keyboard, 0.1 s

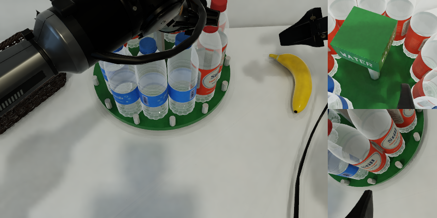R 231 336 359, -53 73 43, 83 34 44, 100. L 12 308 382, 20 71 68, 96 -1 -28, 48. Camera 587, -3 84 54, 100 4 0

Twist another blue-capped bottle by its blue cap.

L> d3 s6 q1 x1
